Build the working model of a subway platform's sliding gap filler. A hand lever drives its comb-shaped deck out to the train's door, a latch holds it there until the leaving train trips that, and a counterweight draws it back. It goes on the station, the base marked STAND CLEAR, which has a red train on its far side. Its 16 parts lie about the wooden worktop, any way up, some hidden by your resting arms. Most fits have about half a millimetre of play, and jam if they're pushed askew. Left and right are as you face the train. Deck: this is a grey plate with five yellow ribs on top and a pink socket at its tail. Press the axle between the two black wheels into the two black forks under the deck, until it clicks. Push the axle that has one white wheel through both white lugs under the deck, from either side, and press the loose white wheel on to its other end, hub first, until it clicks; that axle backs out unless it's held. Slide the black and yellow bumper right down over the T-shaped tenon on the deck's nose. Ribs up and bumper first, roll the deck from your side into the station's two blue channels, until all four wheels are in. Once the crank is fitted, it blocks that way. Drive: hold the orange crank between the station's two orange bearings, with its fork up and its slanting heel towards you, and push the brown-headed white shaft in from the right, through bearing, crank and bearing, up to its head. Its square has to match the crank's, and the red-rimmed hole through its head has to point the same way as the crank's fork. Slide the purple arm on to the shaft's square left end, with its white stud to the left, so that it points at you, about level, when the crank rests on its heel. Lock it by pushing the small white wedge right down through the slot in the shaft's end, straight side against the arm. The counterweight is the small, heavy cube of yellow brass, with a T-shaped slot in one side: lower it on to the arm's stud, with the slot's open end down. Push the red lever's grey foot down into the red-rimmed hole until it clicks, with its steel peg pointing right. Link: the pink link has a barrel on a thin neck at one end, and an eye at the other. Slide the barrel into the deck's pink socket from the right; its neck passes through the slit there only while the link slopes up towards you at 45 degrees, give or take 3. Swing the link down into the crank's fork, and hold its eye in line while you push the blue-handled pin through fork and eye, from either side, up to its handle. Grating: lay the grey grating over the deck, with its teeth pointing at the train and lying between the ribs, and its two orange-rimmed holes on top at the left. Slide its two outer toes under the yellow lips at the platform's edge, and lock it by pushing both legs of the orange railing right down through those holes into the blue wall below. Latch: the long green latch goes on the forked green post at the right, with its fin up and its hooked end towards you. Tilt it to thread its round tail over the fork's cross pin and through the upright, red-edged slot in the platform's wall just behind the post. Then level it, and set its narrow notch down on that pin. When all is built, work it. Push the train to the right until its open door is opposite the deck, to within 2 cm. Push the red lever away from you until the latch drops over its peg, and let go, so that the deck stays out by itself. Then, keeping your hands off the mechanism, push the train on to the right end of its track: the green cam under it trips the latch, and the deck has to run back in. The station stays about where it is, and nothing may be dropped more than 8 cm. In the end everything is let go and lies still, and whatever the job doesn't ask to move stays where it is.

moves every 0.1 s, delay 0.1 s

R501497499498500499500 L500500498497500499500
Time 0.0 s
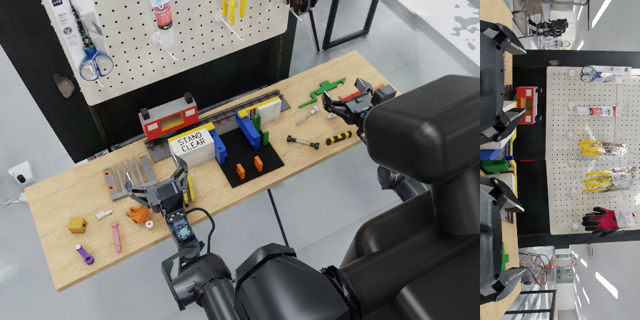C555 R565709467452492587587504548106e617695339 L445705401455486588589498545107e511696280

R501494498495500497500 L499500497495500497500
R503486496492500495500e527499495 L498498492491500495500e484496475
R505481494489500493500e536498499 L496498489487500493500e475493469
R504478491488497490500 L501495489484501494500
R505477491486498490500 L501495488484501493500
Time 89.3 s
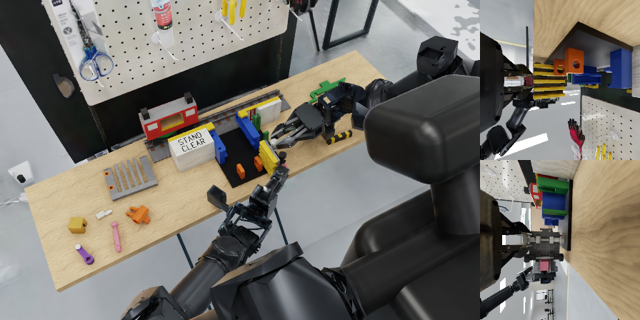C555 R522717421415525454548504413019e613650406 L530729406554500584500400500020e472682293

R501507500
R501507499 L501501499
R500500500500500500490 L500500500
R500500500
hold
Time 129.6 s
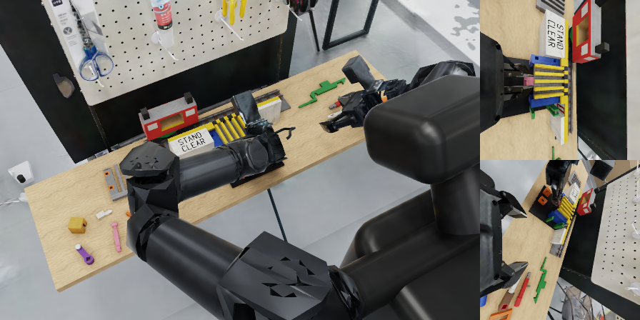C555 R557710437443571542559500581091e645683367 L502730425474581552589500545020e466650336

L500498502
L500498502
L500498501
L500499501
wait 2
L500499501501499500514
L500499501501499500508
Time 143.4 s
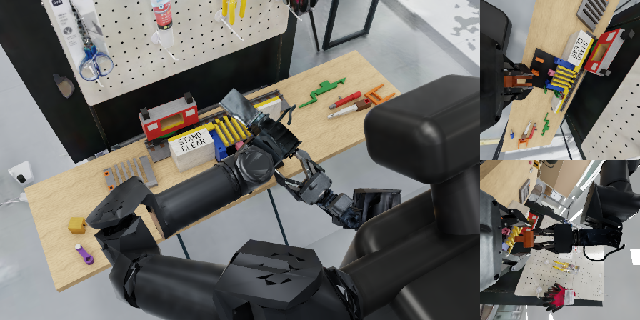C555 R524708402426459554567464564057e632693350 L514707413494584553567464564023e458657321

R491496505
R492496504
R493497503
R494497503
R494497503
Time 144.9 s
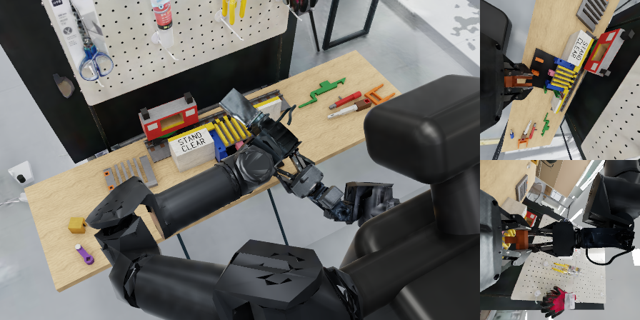C555 R519705405426459554567464565043e629693353 L514707412494584553567464564023e458657321

R500500500500500500460
R500500500500500500460
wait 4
L501500500501500500514
L500500500501500500514
L500500500500500500511
hold
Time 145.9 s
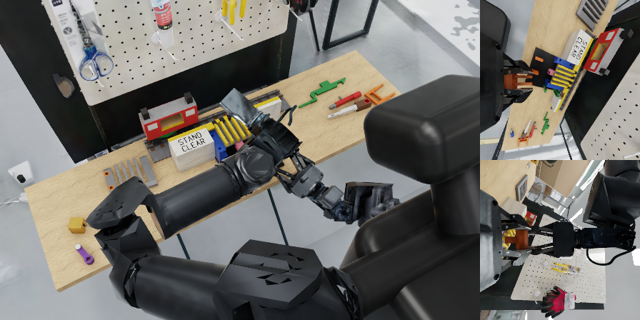C555 R519705405426459554567464565043e629693353 L515707413494584554567463564034e458657321

hold
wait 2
L500495496
L501489492
R499500501 L501481490503500499500
R499500501499499500490 L501477488506501498500
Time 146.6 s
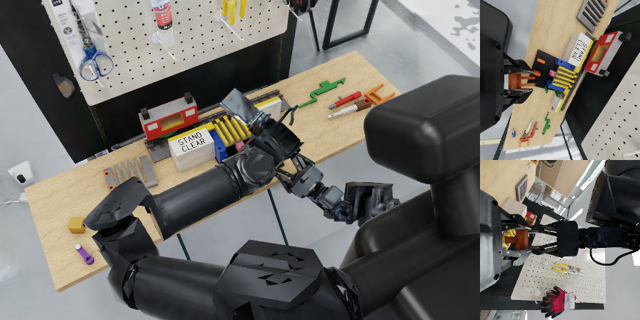C555 R519705405426459554567464565043e629693353 L515704410494584554567463564035e457657319

R498499505496496502490 L499482489510502497500
R496499508493493503490 L499490492514502496500
R495500512490490503490 L498498493515502496500
R494500513488488504490 L499503492516503495500
R495500513488487505490 L498505492516503495500
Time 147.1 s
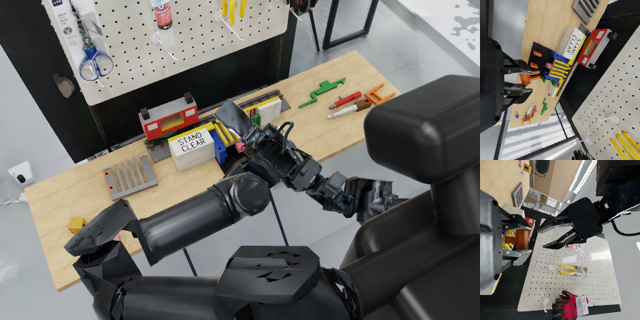C555 R517705409422463550560477577043e627692357 L515696408502568573567445549035e453657308

R495500511488487505490 L497507491515503495500
R496500510488487504490 L498507492515503495500
R496500508488487504490 L497508492515503495500
R497500507489488505490 L497510492516503495500
R497500506488488505490 L496511493516502496500
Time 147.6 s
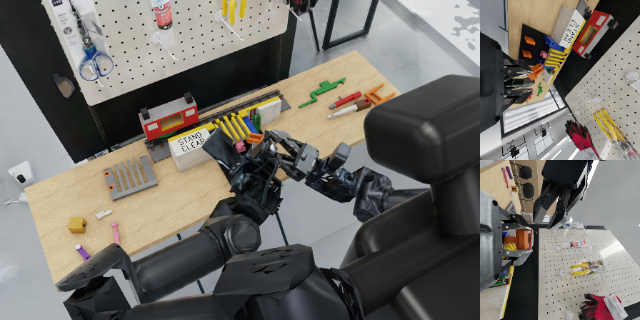C555 R515706414414466538540502592043e625690363 L514696406513539591563426523035e451660295

R498500504487487505490 L497512493515502496500
R499498503488487505490 L498511493515503495500
R500499502488487504490 L498512493515503495500
R500499501488487504490 L498512494516502495500
R501499500488487505490 L498513494516502495500
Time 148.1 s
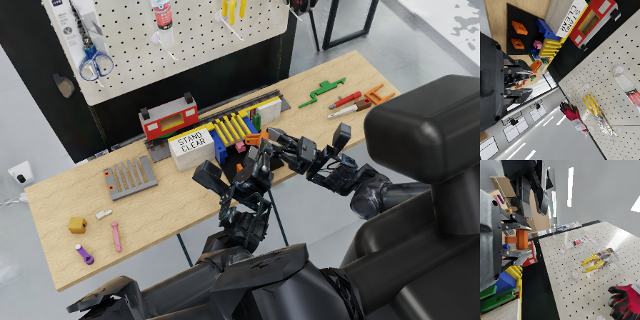C555 R515706416410465525516528595043e625689366 L513698404521507598556418494035e455666288

R502498500488487505490 L499514494516503496500
R503498499487488505490 L497514495516503496500
R504498500487488505490 L497513496516502495500
R505499497488487505490 L497513496516502495500
R506498498488488504490 L498514496516502496500
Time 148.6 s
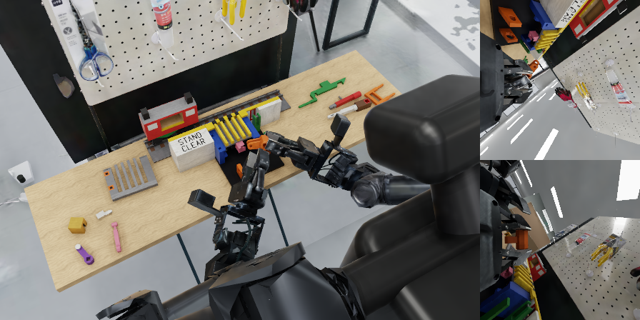C555 R516706414409461512489551585043e628687369 L512702401526473593547420463035e464676289

R506498497488488504490 L497514496515502496500
R506498496489489504490 L498513497513502496500
R504499498493494503490 L498509499508501498500
R504499498495495502490 L499506500504500499500
R504499496493493502490 L499504499504500499500e511507500
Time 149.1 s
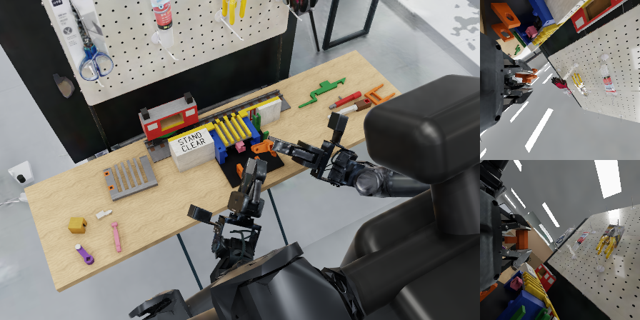C555 R518706411410456503471564571043e629686371 L511707400527451583540428444035e475684293

R505499496492493503490 L500504499504500499500e512507501
R503499499496496502490 L498504499
R502500500497497501490 L499502500
R503499498496496502490
R502500499498498501490
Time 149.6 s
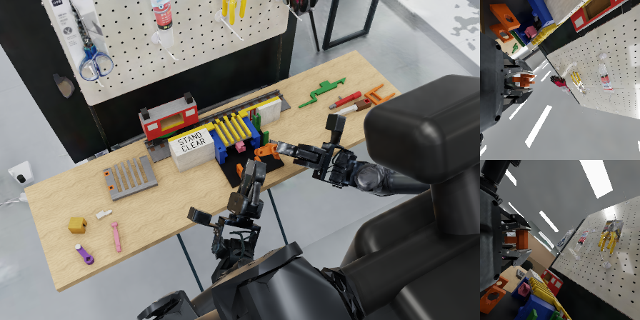C555 R520706409412453498461570560043e630685372 L511708399527447581540430441035e478686294

hold
hold
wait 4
L502497505
L503494510
L504490515
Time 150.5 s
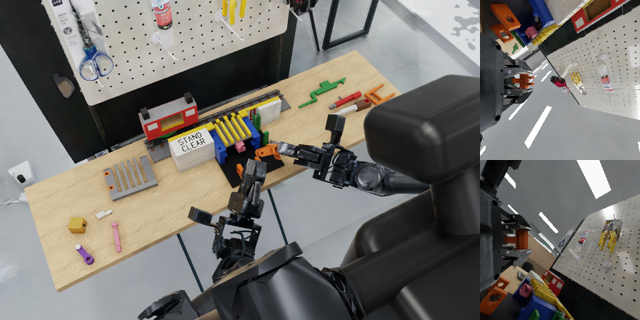C555 R520706409412452498460570559043e629685372 L511708400526448581540429442035e478686294

L505488517
L505489514
L504492510
L502496505
L501498502
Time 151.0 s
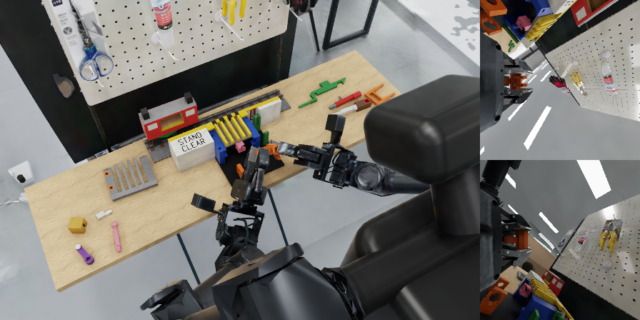C555 R520706409412452498460570559043e629685372 L513704406526448581540429441035e479686298

hold
hold
L500499501501501501465
L500499500501501501465
L500499500500500500477
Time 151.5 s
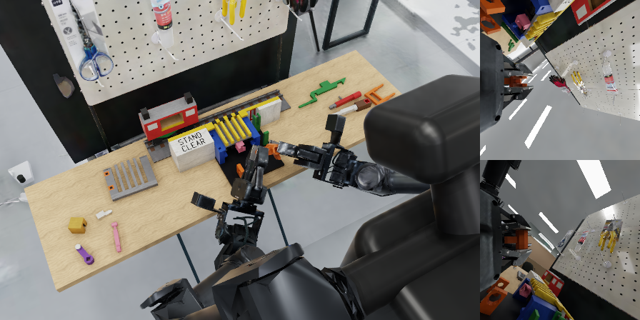C555 R520706409412452498460570559043e629685372 L513704407527447581540430441023e479686298

L500499500500500500477
L500499500500500500477
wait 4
R500500500500500500515
R500500500500500500515
R500500500500500500513
hold
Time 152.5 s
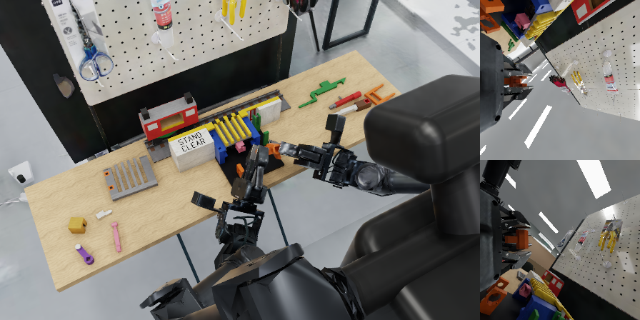C555 R520706409412452498460570559054e630685372 L513703407527447581539430441023e479685298

hold
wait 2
R506503500
R512506500
R522512503501499498500 L500501500
R528515506503498496500 L500501500499499501490
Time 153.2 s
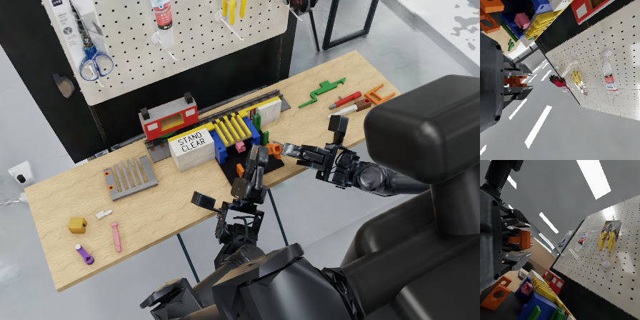C555 R524707409412452497460570559056e631685373 L513703407527447580540430441023e478685298

R528513513507497491500 L500502501497495504490
R524510516509495488500 L499503502495493507490
R522505520511494487500 L500505501493491509490
R520504520512494487500 L499505502492489511490
R520503521512494487500 L500504502492489511490
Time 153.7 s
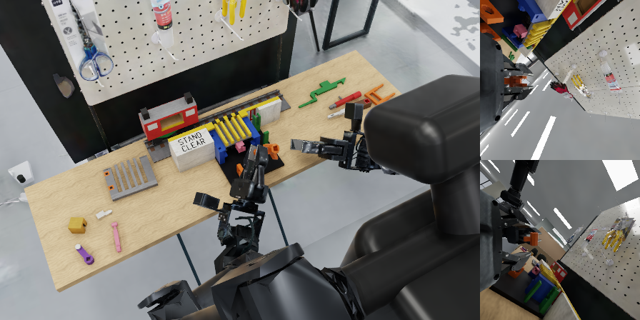C555 R536713415406470484468568566056e639678379 L512705408522458588555431453023e477685297

R519504520512494486500 L499504502492489512490
R519504521512494486500 L499505502492489512490
R519503521512493487500 L498505502492488511490
R520503521512493487500 L498505502491488511490
R520503522512494486500 L499504502491489512490
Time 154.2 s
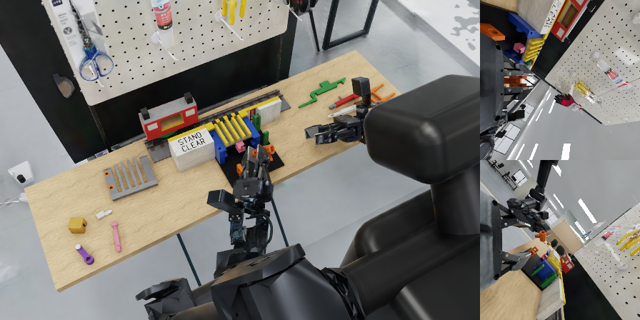C555 R546716425405500469475560576056e644668388 L511708409508476597578441479023e475683298

R519503522512494486500 L498504503492489512490
R519502522512494487500 L498504504492489511490e500500499
R519502521512493487500 L498504504492489511490e500500499
R519503521512493487500 L496504502492487511490
R518502521512494487500 L497504502491488512490
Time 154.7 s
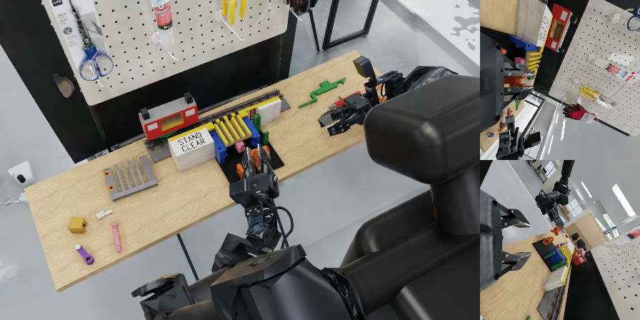C555 R557720434413531461480549585056e646659394 L510711411490492599591459505023e473682299

R518502521512494487500 L498501504492488511490
R519502521512493487500 L497500505492488511490
R519502521511493487500 L499502504492489511490
R518503521511494487500 L499501504493489512490
R518503520512494487500 L499502504492488512490
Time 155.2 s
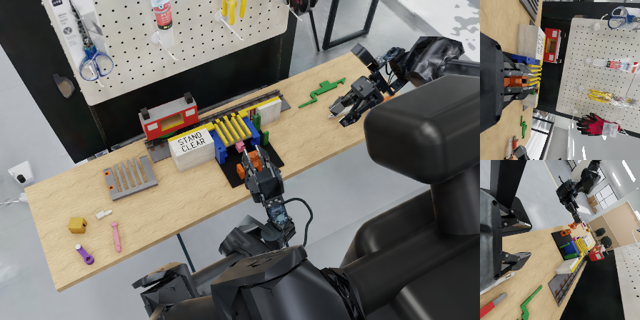C555 R567723445429559461479535591056e644652399 L508714412469503595593484532023e474682303

R519503520512494487500 L500504504494490509490
R519502520511493486500 L501506504495493507490e513507504
R518502519511493486500 L500509502497496504490e512508499
R516502519511493487500 L500510500499497501490
R516503519511493487500 L500508499
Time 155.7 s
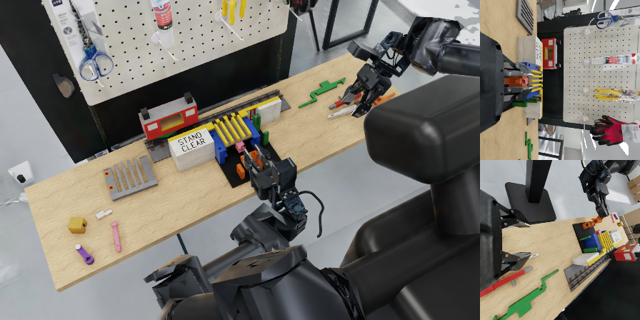C555 R578725455452582470476521595056e643647403 L508717413456506589590500544023e478683306

R516504519511494487500 L500503499
R517504519511494487500
R517504518511493487500
R515503518511493488500 Le503504493
R512503515509494489500 Le504504493
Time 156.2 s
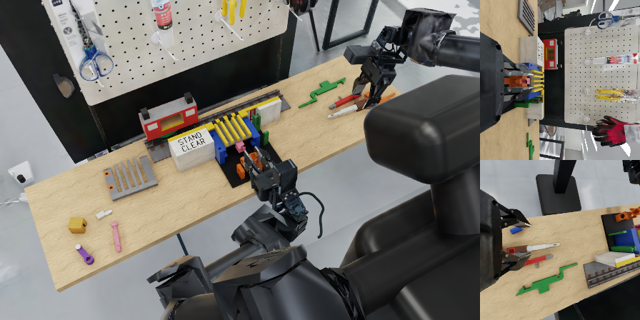C555 R589728465477596484469508595056e641644405 L507718413455506589589500545023e479684306

R508502510507495492500 L501502499
R506502508505496494500e498503500
R507502507505497494500e498504499
R505504505504498495500
R503503504503498496500
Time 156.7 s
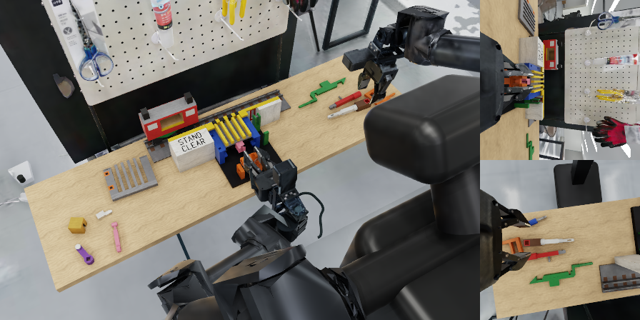C555 R595729471492600495463502593056e640643405 L507718413455506589589500546023e480685305

R504502504502498496500
R502501503502498498500
R501501502502498498500 Le502503494
R503502503502498497500 Le503503494
R504502503502498497500
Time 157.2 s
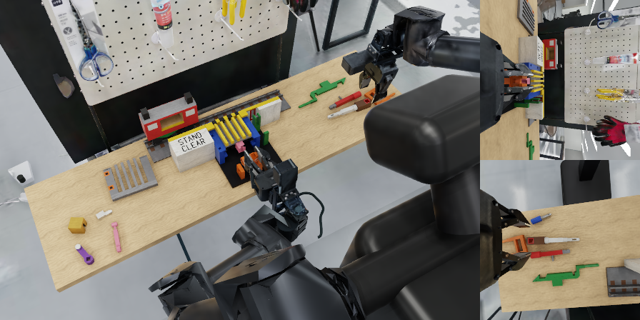C555 R597730473498600499460500592056e639643405 L508718413455506589589500545023e481685304

R501501502
hold
R498500499
R498501499
hold
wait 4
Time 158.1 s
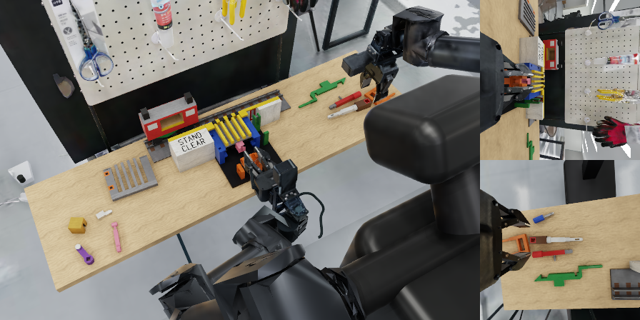C555 R597730474500600501459499591056e639644405 L508718413455506589589500546023e481686303

hold
hold
R500507500500500500479
R501513501500500500479
R501511499499500499486
R500510499
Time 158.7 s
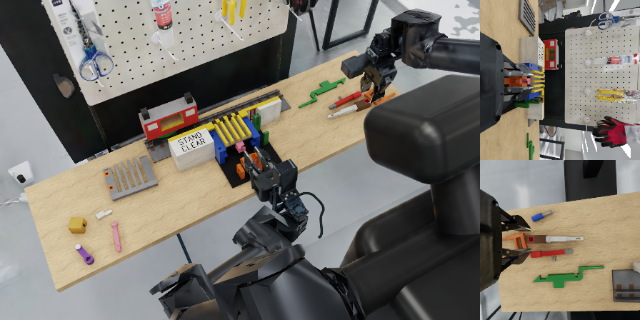C555 R598733474500600501459499591038e637645405 L508718413455506589589500546023e481686303

R499511499
R501511499
R501510499
R500508499
R500508499
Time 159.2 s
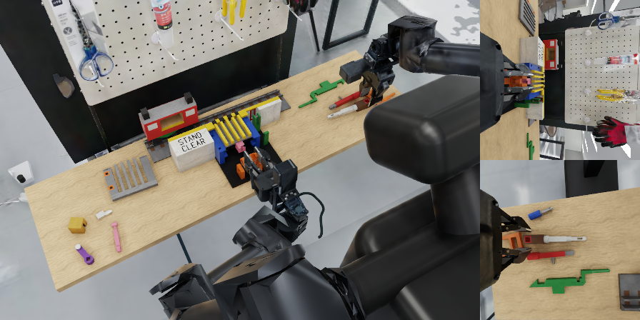C555 R598737475500600501459500591036e634647405 L508718413455506589589500546023e481686303

R500508499
R500508499
R500505498
R500502499
hold
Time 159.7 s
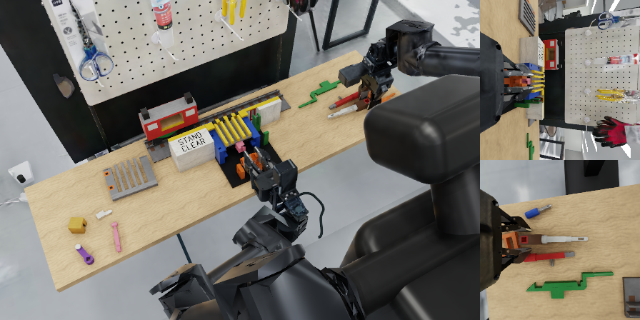C555 R598740474500600500459500591036e633648405 L508718413455506589589500546023e481686303

hold
hold
hold
R500500499500500500463
R500500499500500500463
R500500500500500500476
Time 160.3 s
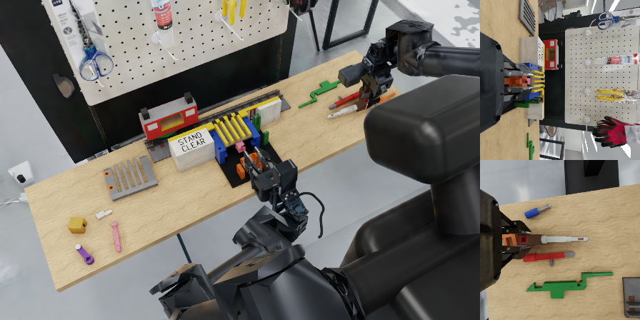C555 R597740474500600500458500591023e633648405 L508718413455506589589500546023e481686303

R502500500500500500479
R502500500500501500479
R501500500500501500479
hold
hold
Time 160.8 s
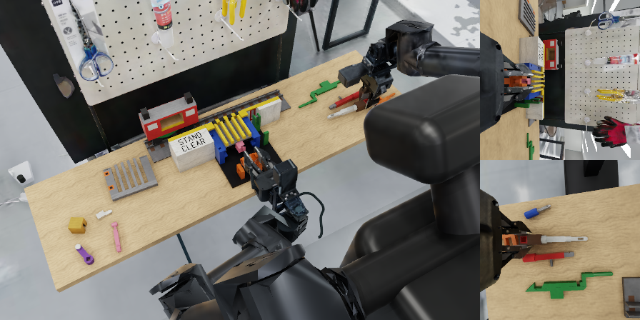C555 R597740474500600500459500591022e633648405 L508718413455506589589500546023e481686303

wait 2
R501495500
R500490500 L500499500
R492484494503499501490
R483480488505499503490
R476484481505498504490
R474491479506499503490
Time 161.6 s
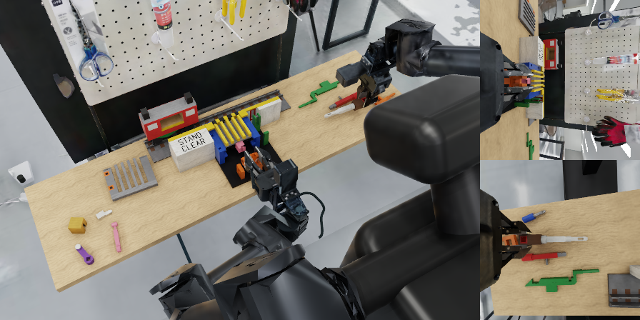C555 R593734470498600505459495591022e639646404 L508718413455506589589500545023e481686303

R473495476506499503490
R483497484503498502490
R484497485504498502490
R478496483506500503490
R470496475505498504490
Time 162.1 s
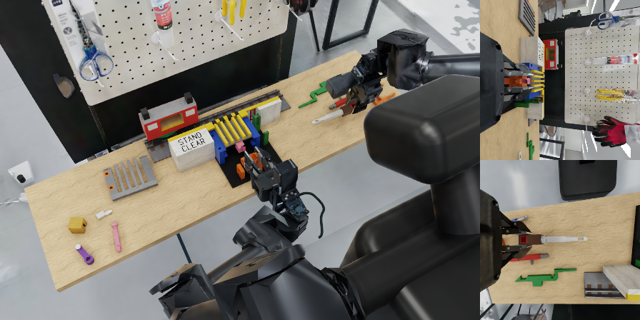C555 R582732462494599515459484590022e643646403 L508718413455506589589500545023e481686303

R479497483504498502490
R479498482504498502490 Le502502495
R475497480506499503490 Le502503495
R469497474506498504490e493515496
R477498481503498503490e494512497 L502500500
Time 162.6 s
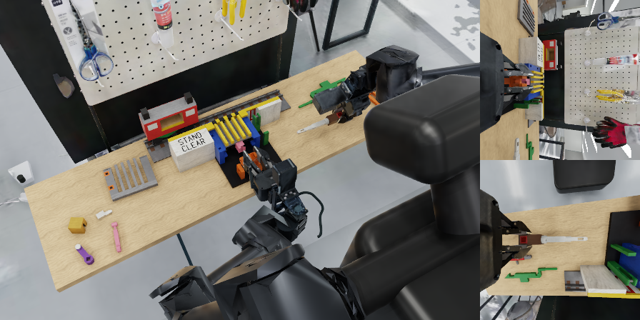C555 R570730452489596525458473587022e642649402 L507718413454506589589500546023e482686302

R478500480503499503490 L502500500
R475497480506500503490 L502500500
R467497473505497503490
R477499480503498502490
R479500482503498502490
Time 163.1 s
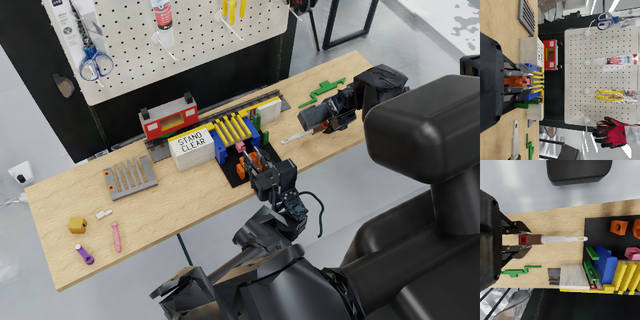C555 R558729443485593533459464584022e638654401 L507718413454506589589500546023e482686302

R479501483504499502490
R477502480504498503490
R482502485503498502490
R488506488
R490508492501500501490
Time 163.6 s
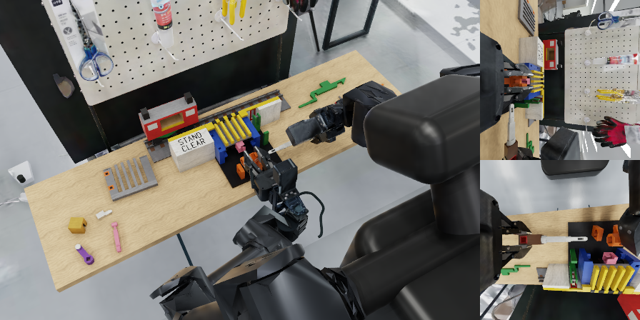C555 R550730436481591538459457581022e632659400 L508718413455506589589500546023e482686302

R492508495
R494507495
R495505497
R496503498
R497504499e499508495
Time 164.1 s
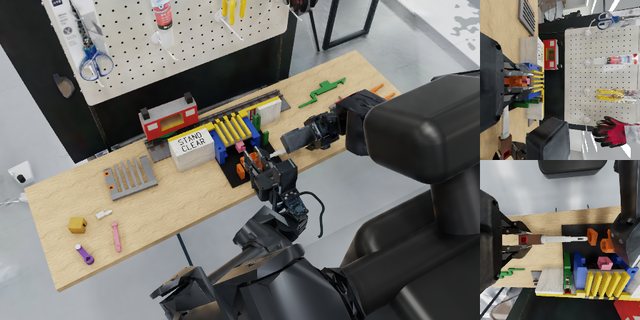C555 R547733433481590539459457581022e629662399 L508718413455506589589500546023e482686302

R497505500e499508494
R498509497
R498504498
hold
R498499501
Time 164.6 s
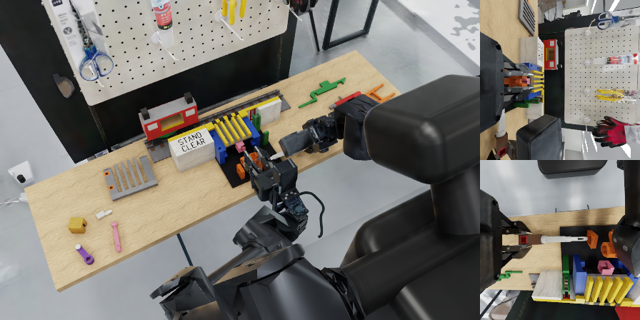C555 R546736433481590539459457581022e628664397 L508718413455506589589500546023e482686302

R498499501
R498499501
R498499501
R499498501
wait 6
L501503500498500503490
L503505501496500506490
L503505501497501505490
L501504502499501504490
